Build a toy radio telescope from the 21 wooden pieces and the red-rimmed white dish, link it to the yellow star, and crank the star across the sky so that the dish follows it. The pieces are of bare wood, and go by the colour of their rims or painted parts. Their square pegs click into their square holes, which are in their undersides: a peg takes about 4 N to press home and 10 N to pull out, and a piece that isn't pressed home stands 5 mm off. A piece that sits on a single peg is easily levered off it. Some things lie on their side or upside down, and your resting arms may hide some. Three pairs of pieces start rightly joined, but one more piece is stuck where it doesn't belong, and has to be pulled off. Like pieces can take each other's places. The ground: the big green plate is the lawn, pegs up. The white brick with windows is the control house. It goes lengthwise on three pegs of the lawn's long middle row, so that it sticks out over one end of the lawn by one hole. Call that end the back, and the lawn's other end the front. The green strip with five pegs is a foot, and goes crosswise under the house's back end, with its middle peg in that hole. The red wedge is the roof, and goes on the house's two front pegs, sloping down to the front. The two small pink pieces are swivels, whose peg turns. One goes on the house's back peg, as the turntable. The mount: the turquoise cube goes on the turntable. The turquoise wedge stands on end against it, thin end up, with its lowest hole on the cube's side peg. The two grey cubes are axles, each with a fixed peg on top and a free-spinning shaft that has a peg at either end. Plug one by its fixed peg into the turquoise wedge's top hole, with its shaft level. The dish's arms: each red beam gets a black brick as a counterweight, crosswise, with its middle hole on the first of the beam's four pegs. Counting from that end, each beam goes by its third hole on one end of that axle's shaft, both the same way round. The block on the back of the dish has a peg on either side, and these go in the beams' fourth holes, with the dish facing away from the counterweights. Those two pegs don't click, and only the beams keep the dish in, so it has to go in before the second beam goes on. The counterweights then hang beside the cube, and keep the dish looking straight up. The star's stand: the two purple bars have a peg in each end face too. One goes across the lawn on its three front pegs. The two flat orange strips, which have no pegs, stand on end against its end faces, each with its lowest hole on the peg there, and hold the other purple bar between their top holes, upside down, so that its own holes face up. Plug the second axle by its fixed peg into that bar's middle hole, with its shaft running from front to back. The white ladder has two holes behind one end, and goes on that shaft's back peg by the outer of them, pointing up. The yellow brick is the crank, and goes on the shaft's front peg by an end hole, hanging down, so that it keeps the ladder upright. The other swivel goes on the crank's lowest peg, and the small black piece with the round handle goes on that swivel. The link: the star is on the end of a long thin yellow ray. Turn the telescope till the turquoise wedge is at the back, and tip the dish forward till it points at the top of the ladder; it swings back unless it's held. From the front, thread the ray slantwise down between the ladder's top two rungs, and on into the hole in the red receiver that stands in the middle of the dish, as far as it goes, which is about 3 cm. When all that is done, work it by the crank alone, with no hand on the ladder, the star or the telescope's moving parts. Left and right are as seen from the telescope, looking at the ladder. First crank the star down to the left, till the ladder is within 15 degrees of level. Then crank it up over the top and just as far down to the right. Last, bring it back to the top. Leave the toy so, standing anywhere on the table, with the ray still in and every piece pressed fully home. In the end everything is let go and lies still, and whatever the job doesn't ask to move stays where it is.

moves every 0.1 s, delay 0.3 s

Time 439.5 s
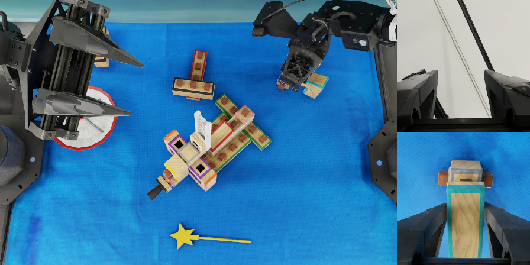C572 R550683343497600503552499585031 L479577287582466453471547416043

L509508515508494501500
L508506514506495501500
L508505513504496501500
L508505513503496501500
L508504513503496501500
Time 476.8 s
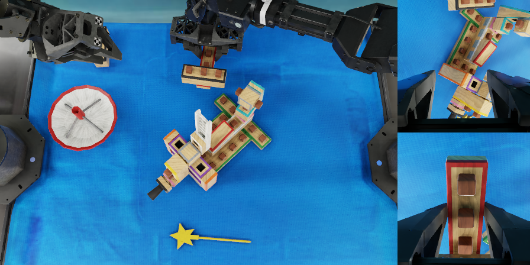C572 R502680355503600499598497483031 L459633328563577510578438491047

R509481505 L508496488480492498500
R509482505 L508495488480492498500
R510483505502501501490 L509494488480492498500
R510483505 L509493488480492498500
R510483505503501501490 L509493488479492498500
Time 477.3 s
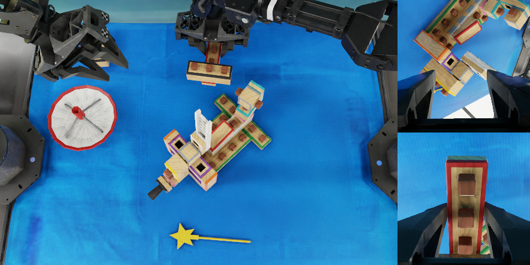C572 R504677355504600500599496483031 L461634322564577496576437519047

R510483505503502501490 L509492488479492498500
R510484505503502500490 L509491488479492499500
R510485505503502500490 L509490489479492499500
R510485504503501500490 L509488489479493499500
R510484504503502501490 L509488489479493499500
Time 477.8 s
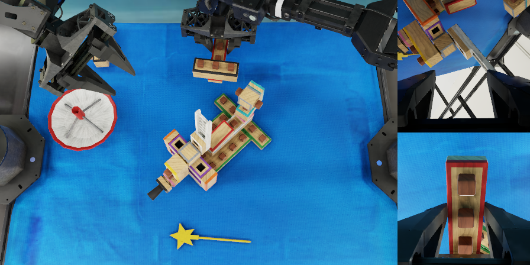C572 R508675356505600502598495483031 L464633316567572481570448548047

R510484504503502500490 L509487489479493499500
R510485504503502500490 L509486490478493499500
R511486504503502500490 L509484490478494499500
R511486504503501500490 L509484490478494500500
R510486504503502500490 L509482490478494500500
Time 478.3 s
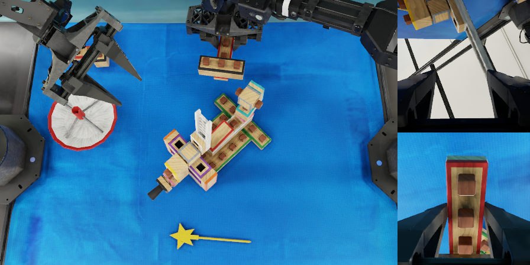C572 R512672356508600505598493482031 L468629310570563466563470572047

R510486504503502500490 L510481491478495500500
R510487504504502500490 L509481493477495500500
R511487503504502499490 L509480493477495500500
R510487503504502499490 L508479494477495500500
R510488503504502499490 L508477494477496499500
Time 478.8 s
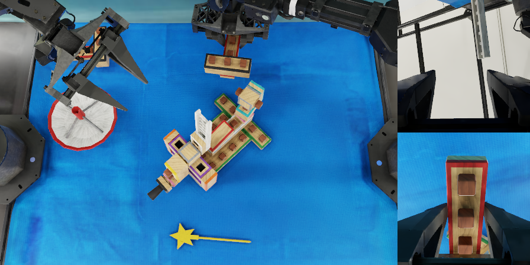C572 R515670356510599508598491480031 L471625306572553454556495582047

R510488502504501499490 L508476496477496499500
R509488501504501499490 L508476496477496500500
R509488500505501499490 L508475497477497500500
R509488501505501499490 L507475498477497500500
R509488500506501499490 L506473499476498500500
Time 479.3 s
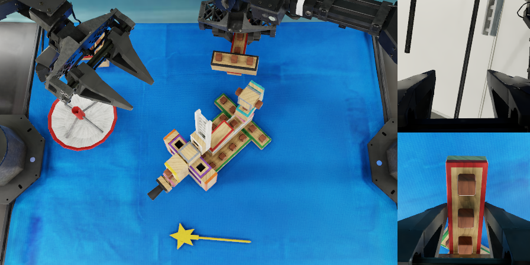C572 R519668357514598512597489478031 L474618303575537445549525583047

R510488500506501498490 L506472500476498500500
R510487500507501498490 L506472501476499499500
R511487500508502497490 L505472502476499499500
R512486501509502497490 L505472505476499499500
R512486501510502497490 L505472506476500500500
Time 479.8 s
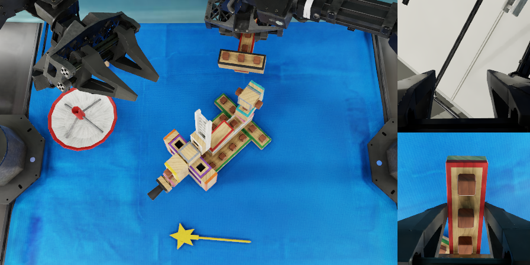C572 R523666358519596519596486475031 L477610302576519438545553572047

R512485502511501497490 L507475510476500500500
R512485502512501496490 L509479512476500501500
R513483502513502496490 L516491518477500503500
R514482503514502496490 L521501523477500504500
R514480503515501497490 L523512524482500505500
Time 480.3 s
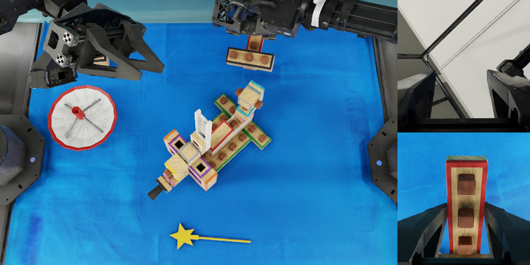C572 R528662358525591532594484470031 L480602304577500436541577549047

R514480503515501497490 L522517523486500506500
R511482503512501497490 L517513518490500504500
R512479503515500497490 L513511515492499503500
R514475505519501498490 L511510512493499502500
R514470504522500499490 L510508511494500502500
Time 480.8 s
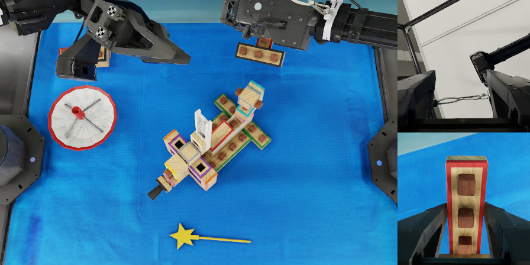C572 R534655360532581549592485464031 L491611312577494437531591529047

R513467504523499499490 L508507510495500501500
R512466503524498500490 L507505509496500500500
R510465502524498500490 L506504508496500500500
R508467501522496501490 L504500506497500500500
R506472499519496501490 L503498505
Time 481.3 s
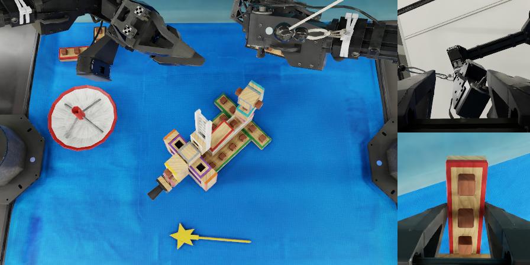C572 R538645361533563570592495461031 L495618315578495437526594524047

R504476499516496501490 L501496504497500499500
R502484499510497501490 L500495504
R502487498508497500490 L500493503
R501488498508497500490 L500494503
R500488497507497501490 L500493503
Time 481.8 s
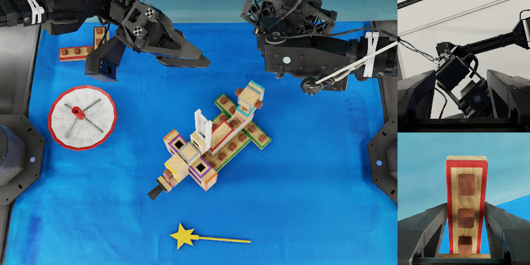C572 R540635360528544585594506466031 L496622317578495438523595522047

R500488497507497501490 L500493503
R501489497507496501490 L500492503
R500489496507496501490 L500492503498499498500
R500490497506497500490 L500492503
R500493498504498500490 L500492503
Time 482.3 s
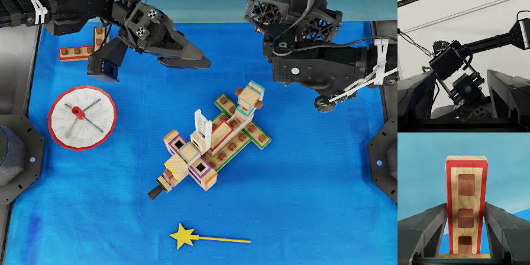C572 R540630359524536590595511471031 L497623317578496438522595521047

R501497500 L499491502
R501497500 L499491502
R500498500 L499491502
R500498500 L499491502
R500498500 L499492501
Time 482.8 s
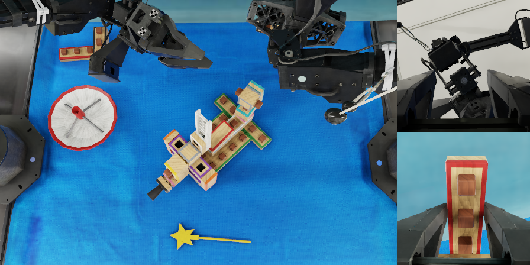C572 R540629358522534592596512473031 L497623318578495438522595521047

L498494501
L499495501
L499496501
L499497500
L499498499
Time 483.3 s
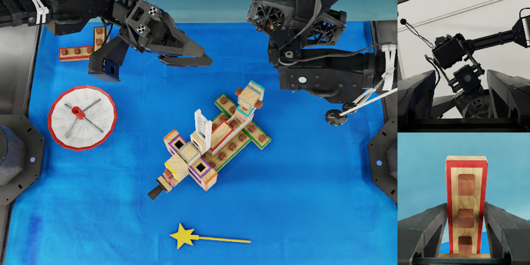C572 R540628358521532592596512474031 L497622318579493438523595519047

L499498499
L499498499
hold
hold
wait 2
R498493492506494501490 L501503501
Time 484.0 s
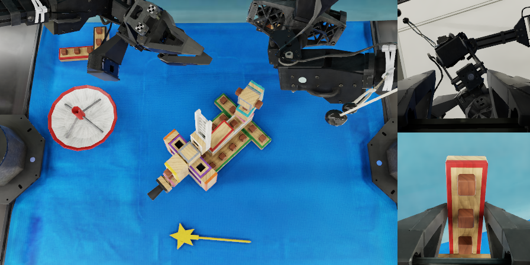C572 R540628358521531593596512474031 L497621318578493438524595520047

R496485484511488502490 L502506502499501501500
R493484476512483501490 L504509503499501502500
R492487472511480500490 L505512504498500503500
R493491470509479499490 L506515505498500503500
R493494469508479499490 L506516505498500503500
R494498469508479498490 L506516505498500503500
R495501468507479498490 L506515505499500503500
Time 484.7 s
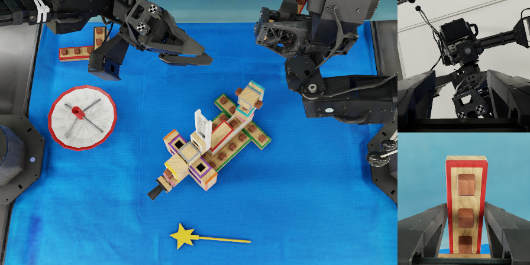C572 R537622347494516599599516503031 L498623319578493438523596518047

R496503467507478498490 L506514505499500503500
R497504467507478497490 L506515505499500503500
R498506467507478497490 L506515505498499503500
R499508467506478497490 L506516505498500503500
R500512466506478497490 L505515505498500503500
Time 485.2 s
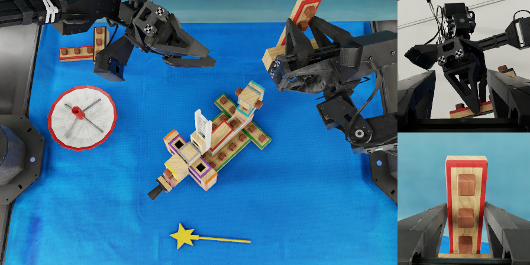C572 R536621333463506593592512537031 L499626320578494438520596517047

R500516466507478497490 L505515504498500503500
R499524467507480497490 L505514504498500503500
R498530468507481496490 L505515504498500503500
R498527476505486496490 L504512504
R496531482504491496490 L504512503
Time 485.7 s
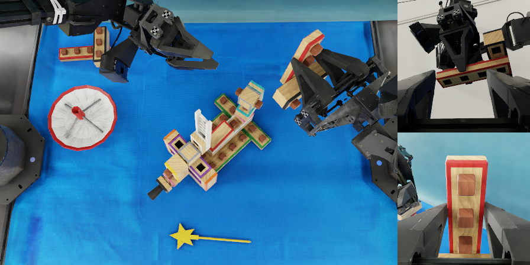C572 R536625319437499578577507563031 L501630321578495438518597515047

R494538486504494497490 L504511503
R493543486504494496490 L503512503499500502500
R494544490504495496490 L503512503
R495546494503497497490 L504512503499500502500
R496544496503498497490 L504512503
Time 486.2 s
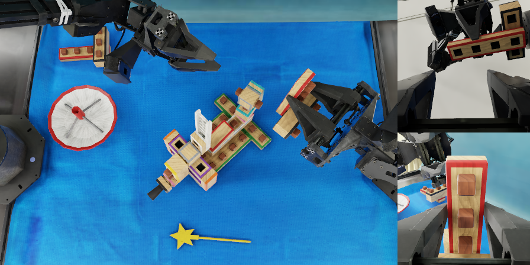C572 R534639310424497565565503576031 L502633321579496438516598513047

R496544500503498497490 L504512503499500502500
R495545502502497497490 L504513503
R498535505502499497490 L503512503
R495520512502501497490 L503512503499500502500
R490510516502502497490 L503513503
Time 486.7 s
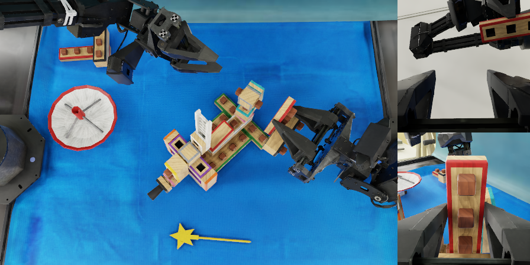C572 R531655307420497560560503580031 L503636322579496438514598512047

R492506515501503498490 L504514503499500502500
R497505510501502498490 L504514503498500503500
R500505504 L504515503
R501505504 L504515503498500503500
R502505505501503499490 L504515503
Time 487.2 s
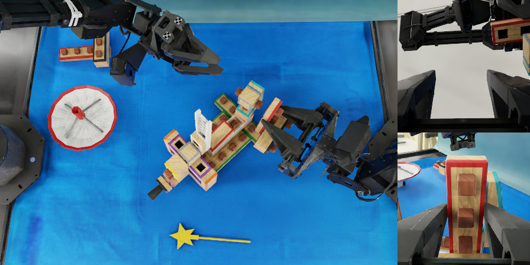C572 R528659311420497560560501580031 L504639323579497438512599510047

R502505505501503499490 L504515503
R502502504 L503516502499500503500
R501501503 L503515502
R501500502 L503514502499500502500
L503515502498500502500
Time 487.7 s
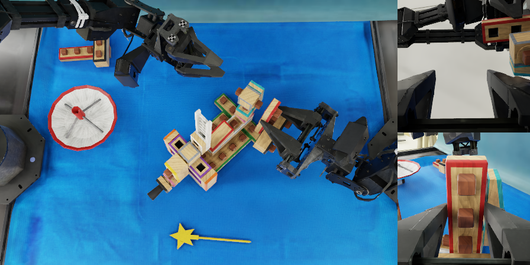C572 R528661311420498560560499580031 L504643324579498438510599509047

L503516502498500502500
L503515502499500502500
L503515502499500502500
L503515502499500502500
L503516502499500503500
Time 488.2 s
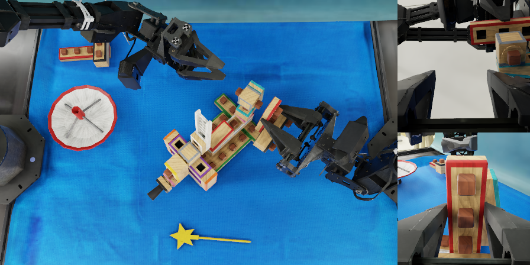C572 R528661312421498561561499579031 L505647324579498439507600506047

L503515502
L502516501499500503500
L502516501
L502515501499501502500
L502516501499501502500
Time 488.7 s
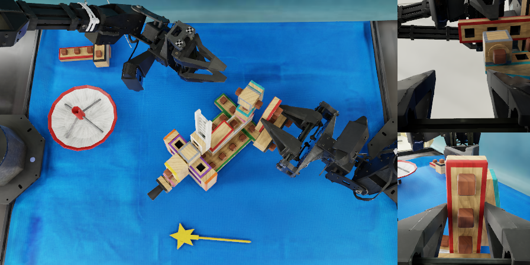C572 R528660312421497561561499579031 L506651325579499439505600505047

L502516501499501502500
L502516501499500503500
L501515500
L501514500499500502500
L501513500
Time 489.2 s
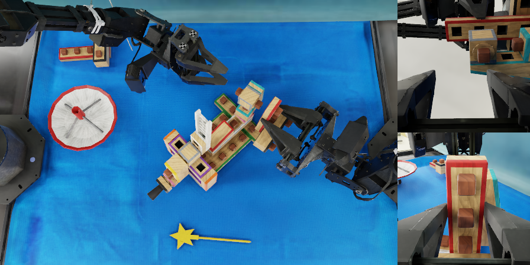C572 R528660312421497561561499579031 L507656326579500439502600503047

L501513500499501502500
L501513500
L500512499
L500509499
L500506499
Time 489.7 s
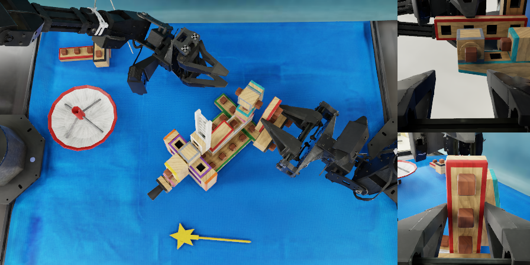C572 R528660312421497561561499579031 L507659326579501439500600502047

L500506499
L500506499
L500507499
L500504499
L500502499
hold
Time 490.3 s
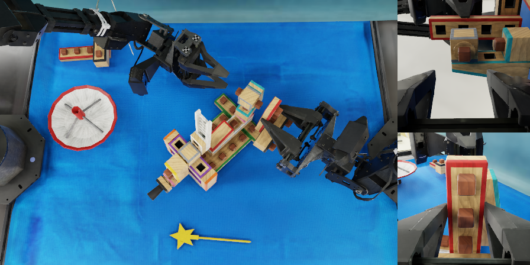C572 R528660312421497561561499579031 L507660326579501439500600501047

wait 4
L504500496
L508500493
L513499490499499500500
L515499487
L515499487
L514499489499500499500
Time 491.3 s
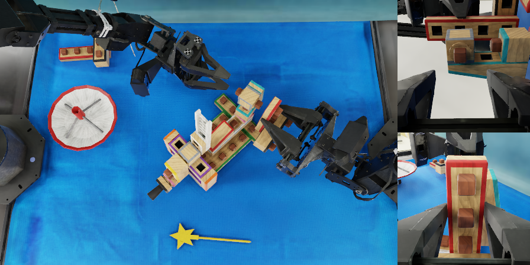C572 R528660312421497561561499579031 L509661325579501439500600502047

L510499494
L508499495
L508499496
L507499496
L507498495
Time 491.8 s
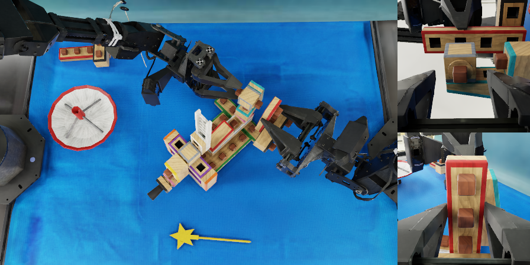C572 R528660312421497561561499579031 L514661320579500438501600501047

L507499494
L506499495
L506499495
L505499497
L504499497
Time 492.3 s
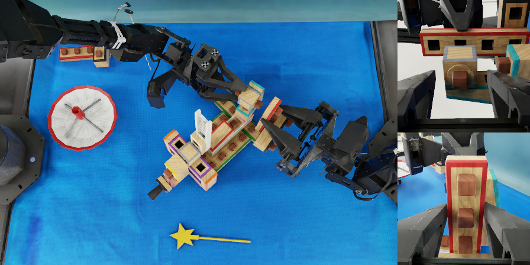C572 R528660312421497561561499579031 L517661319579500439501600502047

L503499499
L502498500
L502499499499500501460
L501499499499500501460
L501499500499500501466
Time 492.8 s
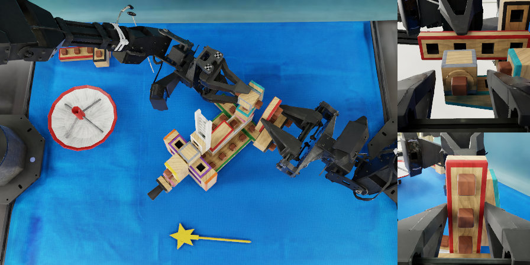C572 R528660312421497561561499579031 L518661318579500439501600502047

L500500499500500501470
L500500499500500500470
L500500500500500500470
hold
hold
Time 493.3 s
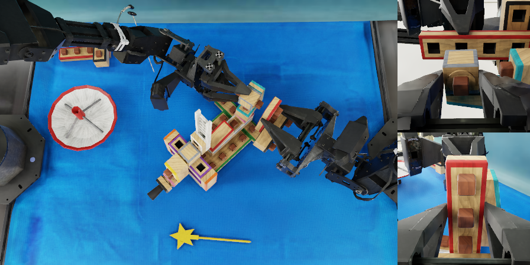C572 R528660312421497561561499579031 L518661318579500439501600501031

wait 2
R503500499498501499490
R507501498496501498490
R506500497496501498490
R502500500
R499501504
R499501504
R498500505
R496500504
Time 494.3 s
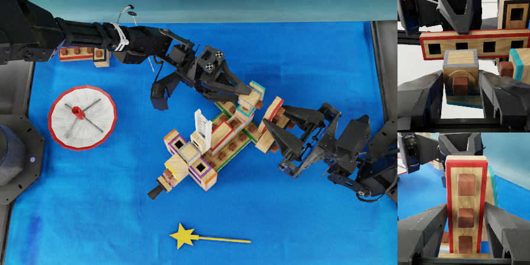C572 R529661312422501563563502578031 L518661318579500439501600501031

R495500503
R496499502
R497500501
hold
hold
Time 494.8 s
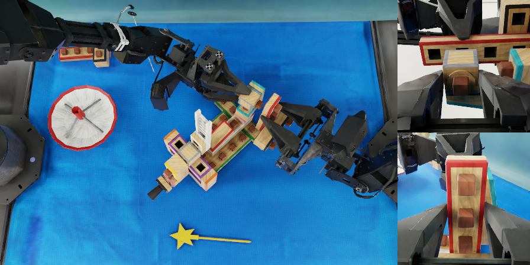C572 R528661313422501563563502578031 L518661318579500439501600501031

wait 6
R500499500
R500498500501500500490
hold
R500499501
hold
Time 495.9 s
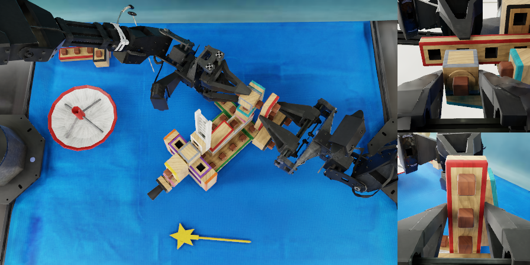C572 R527661314422502562562501578031 L518661318579500439501600501031

R499498502
hold
hold
R499500501
R498500501
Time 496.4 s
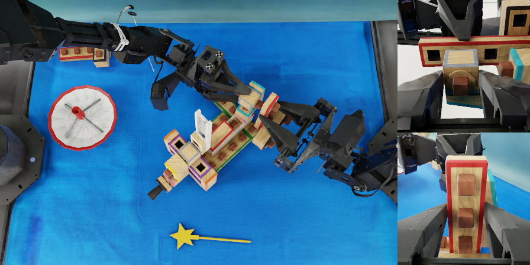C572 R527661314422501563563500578031 L518661318579500439501600501031

hold
R499501501
R498501501
R498501501
R498501501
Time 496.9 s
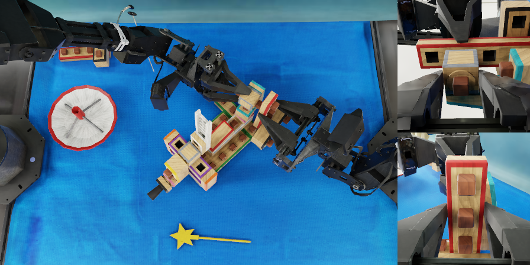C572 R527660314422501563563501578031 L518661318579500439501600501031

R498501501
hold
hold
hold
hold
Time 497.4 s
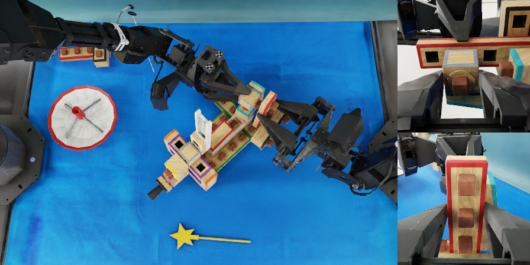C572 R526660314422501562562501578031 L518661318579500439501600501031

R497501502 L500500497
R496501504 L500500496
R495500505 L500500493500502500490
R495500504 L501500489
R496500503500501500490 L501500485500503500490
R496500504 L502500482500504500490
R496500504 L502500481500504500490
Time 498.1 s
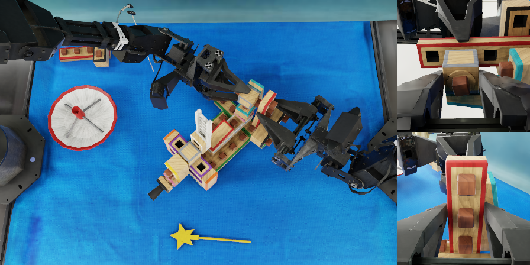C572 R526660315422501562562500578031 L518661319579500439501600501031

R495500504 L503500478500504500490
R495500505 L503500476500505500490
R500500500 L500500500500500500490
hold
L501500498
L500500497
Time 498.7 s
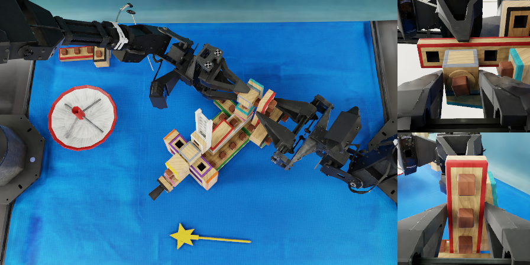C572 R526661315422501563563500578031 L518661319579500439501600501031

hold
hold
hold
hold
R502500498 L499500499
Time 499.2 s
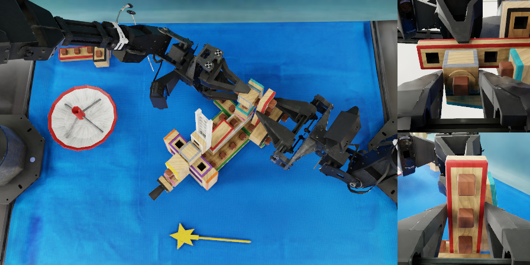C572 R526661316423501563563500577031 L518661319579500439501600501031

R505500496
R508500495 L499500500
R510501493
R509501495
R508500495
R509500496
R507500497
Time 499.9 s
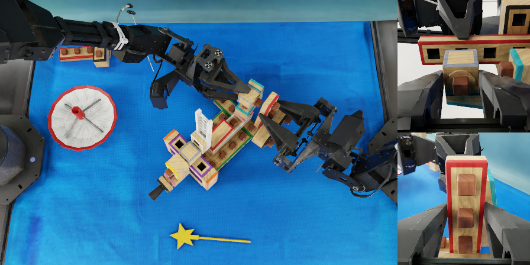C572 R528661314423501564564500577031 L518661319579500439501600501031

R503501500
R499500503
R499500503
R498501504
R497500504
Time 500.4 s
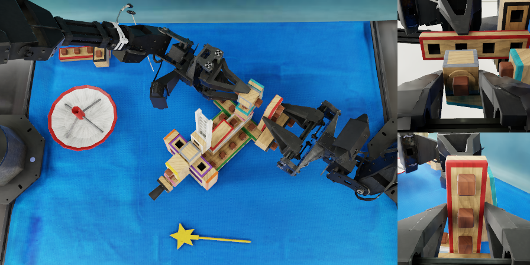C572 R529660312422501563563500578031 L518661319579500439501600501031

R498501503
R499501502
hold
hold
hold
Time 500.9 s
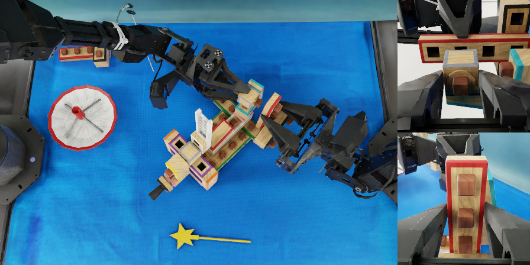C572 R528660314422501563563500578031 L518661319579500439501600501031

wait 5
R499499501
R498499501501499500490
R497499501
R497499502
R497500502
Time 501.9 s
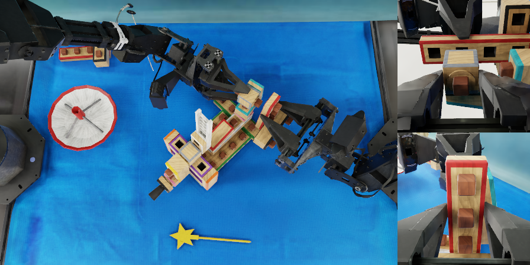C572 R528661314422501563563500578031 L518661319579500439501600501031

R497500502
R498500501
R498500501
hold
hold
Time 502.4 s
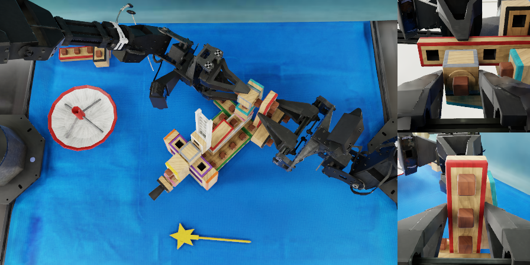C572 R527660315422501562562500578031 L518661319579500439501600501031

R499500501
R498500501
R498500502
R498500502
R499500502
